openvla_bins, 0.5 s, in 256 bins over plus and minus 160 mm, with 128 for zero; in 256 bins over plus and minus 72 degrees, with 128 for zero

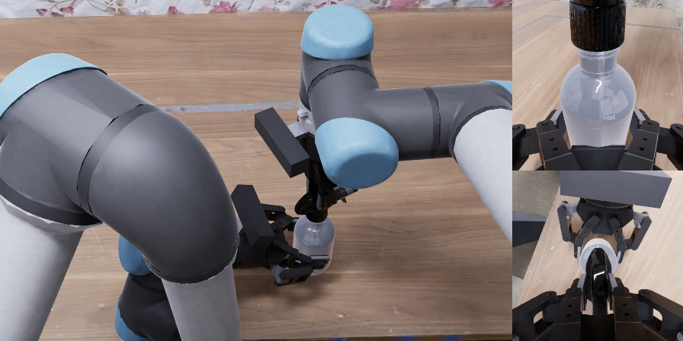R 88 29 979, 0 61 79, -47 -70 54, 19. L 85 112 1088, 83 5 55, 33 75 -57, 59. Camera 992, 0 -61 -80

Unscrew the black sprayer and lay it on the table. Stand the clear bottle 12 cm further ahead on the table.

128 84 69 128 127 126 0 128 128 128 128 128 128 56
